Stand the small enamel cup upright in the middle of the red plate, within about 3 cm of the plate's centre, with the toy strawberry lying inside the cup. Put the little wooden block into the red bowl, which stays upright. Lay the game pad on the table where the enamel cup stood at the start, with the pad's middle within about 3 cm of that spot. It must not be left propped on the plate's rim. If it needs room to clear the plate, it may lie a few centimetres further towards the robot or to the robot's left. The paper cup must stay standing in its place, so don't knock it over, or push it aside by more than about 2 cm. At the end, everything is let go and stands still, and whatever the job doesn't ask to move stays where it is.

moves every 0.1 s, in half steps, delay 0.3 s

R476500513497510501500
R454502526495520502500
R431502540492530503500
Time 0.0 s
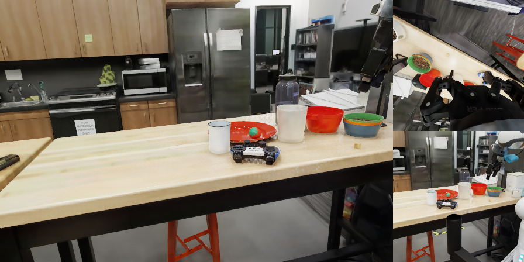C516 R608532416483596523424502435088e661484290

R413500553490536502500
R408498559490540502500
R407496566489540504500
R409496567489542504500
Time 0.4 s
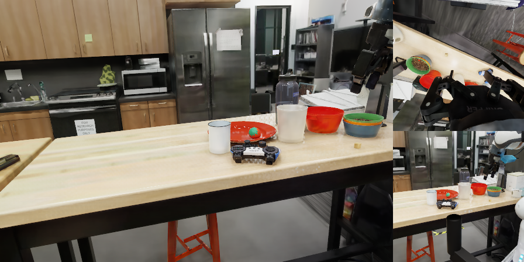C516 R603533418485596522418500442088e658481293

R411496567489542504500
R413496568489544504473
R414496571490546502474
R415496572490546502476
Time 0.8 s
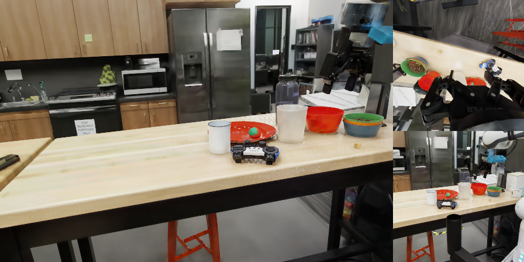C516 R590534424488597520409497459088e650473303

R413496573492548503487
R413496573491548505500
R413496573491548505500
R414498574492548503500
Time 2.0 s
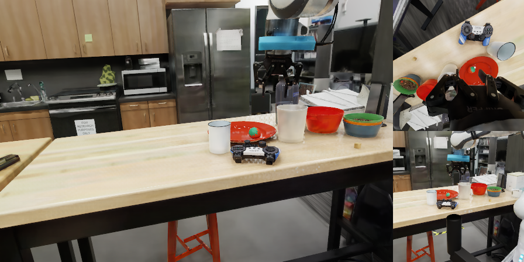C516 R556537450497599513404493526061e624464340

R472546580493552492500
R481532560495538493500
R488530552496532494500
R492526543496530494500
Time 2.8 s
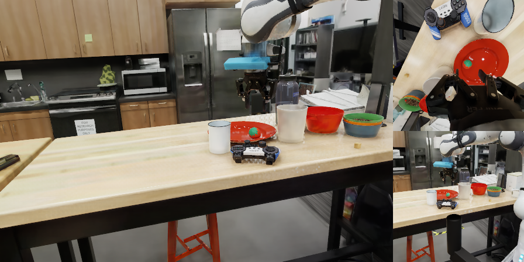C516 R547550467504600507423498563061e613471363

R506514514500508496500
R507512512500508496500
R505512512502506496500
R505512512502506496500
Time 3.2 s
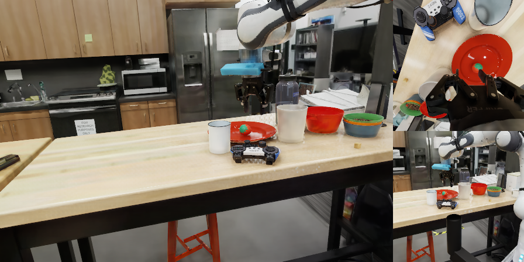C516 R547554470505600506428499569061e612473367

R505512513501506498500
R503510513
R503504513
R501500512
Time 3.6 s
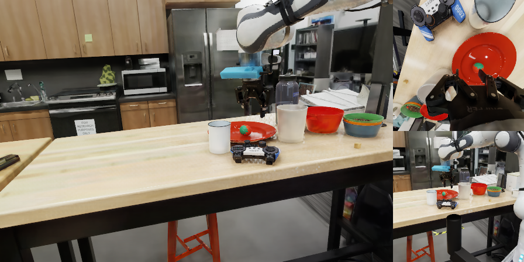C516 R547557470506600505429501570061e611474369

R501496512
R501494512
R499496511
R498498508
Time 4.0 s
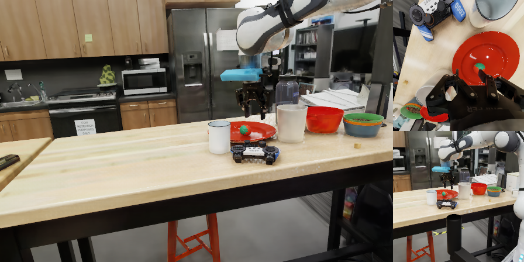C516 R547558471507600504430502571061e611474369

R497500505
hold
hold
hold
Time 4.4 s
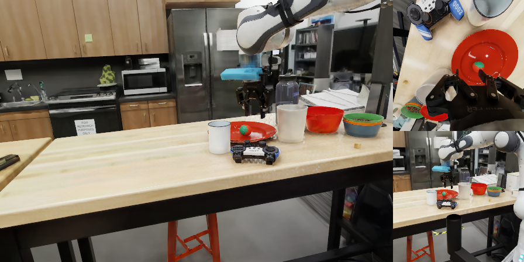C516 R548557472506600505431501572061e611474369

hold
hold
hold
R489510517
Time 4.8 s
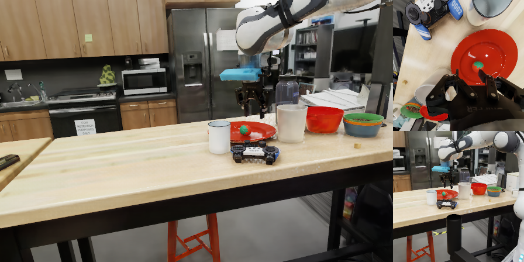C516 R547558472507600506431501572061e610474370

R478522536
R469532549
R466536555
R468534551
R477522538
R486520524
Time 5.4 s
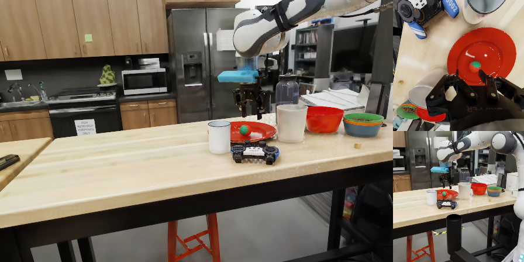C516 R545560476507600506430500572061e609477373

R491518513
R494518508
R496518507
R497518505
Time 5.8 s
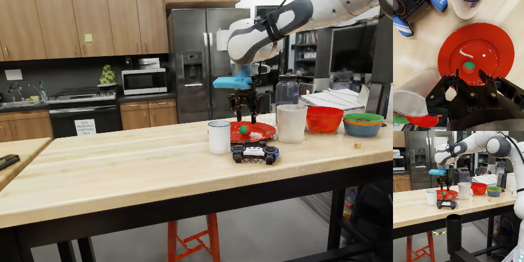C516 R542565481507600506430501572061e606481379

R497518505
R498518504
R498516504
R499510502
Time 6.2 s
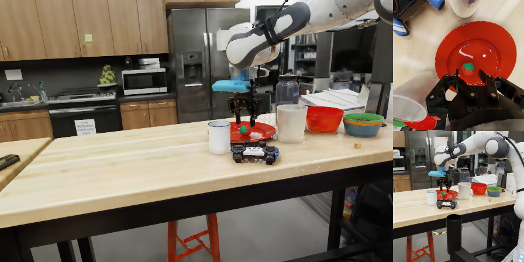C516 R541568482507600505430501572061e605483380

R502504501
hold
hold
hold
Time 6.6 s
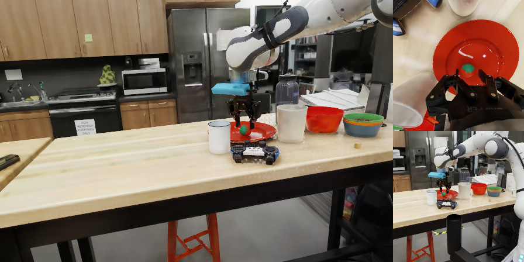C516 R541570483507600505430501572061e604483381

hold
R501500498500502500460
R501500498500502500460
R501500498500502500460
R501500498500500500460
R501500498500500500461
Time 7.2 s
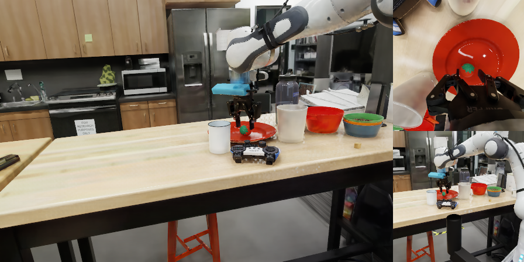C516 R541570483507600506431501572053e604483381

R501500498500500500461
R501500498500500500461
hold
hold
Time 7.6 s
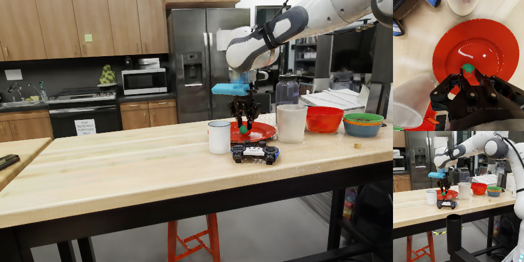C516 R541570483507600506431501572039e604483381

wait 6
R501474498
R501450498
R493430488500490500490
R486420475496480498490
R476418459492470498490
R468420448490462497490
R461424443489456499490
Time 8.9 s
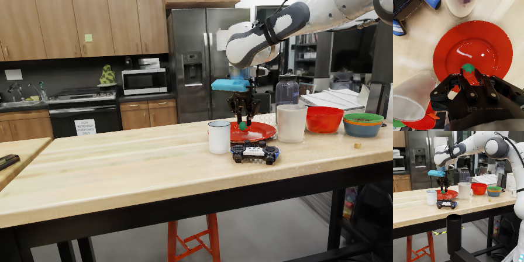C516 R540565483506600508430499572039e605482380

R459428439488454501490
R456434436488452501490
R453438432486450502490
R450446426486450502490
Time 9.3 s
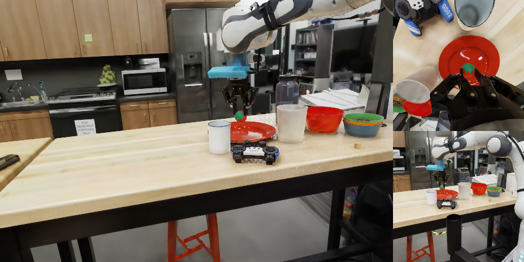C516 R536555478506600508421500561039e605480377

R447450422485450504490
R446458420487450505490
R450466421487452505490
R464474438487464503490
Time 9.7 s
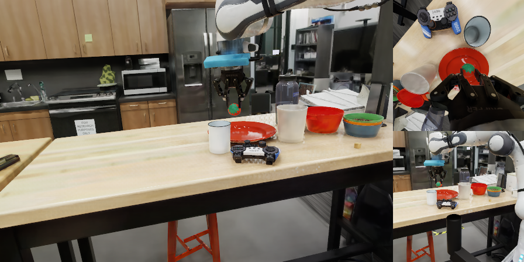C516 R528546469505600507408502539039e604478373

R471482441487468503490
R475488447487472503490
R477490448489474504490
R482490451490478502490
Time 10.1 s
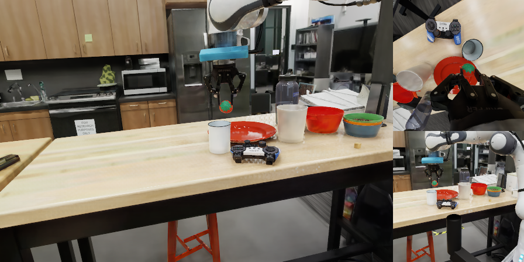C516 R520542460503600505402501520039e603477370

R487492458490482502490
R492496462490486502490
R495500464490486502490
R496502467490488502490
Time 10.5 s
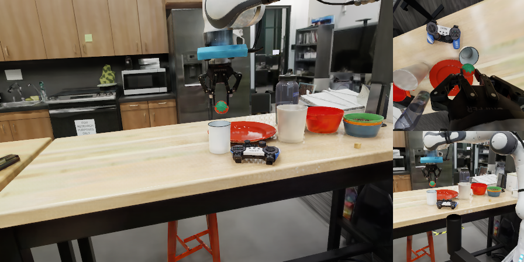C516 R516541455501600504400501510039e603477369

R494502466492488503490
R494502468492488503490
R493502470492488503490
R495498475494490504490
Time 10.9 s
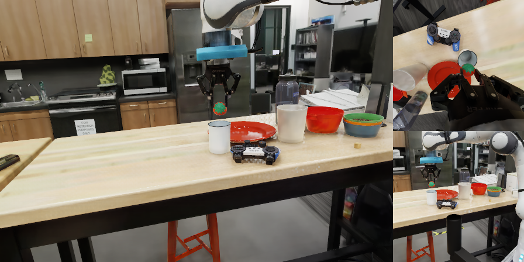C516 R515542453502600503400501505039e603477369

R496496480494492504490
R497494483494494504490
R498494486494494504490
R498494486494496504490
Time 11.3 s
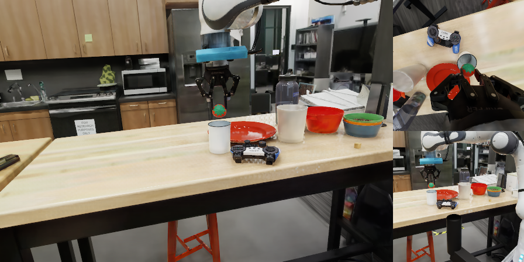C516 R514543450502600503400502502039e603476368

R498494486494496504490
R499494488496496503490
R502496492
R504498496
R505500498
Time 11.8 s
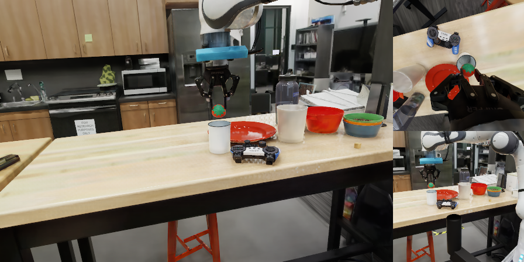C516 R514543449501600502400501501039e603476368

hold
hold
hold
hold
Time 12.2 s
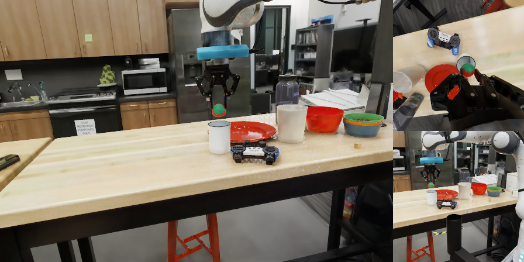C516 R514542449500600501400500500039e603476368

hold
R498518499
R500534500
R499536502
R496538504
R494534508
R491532509
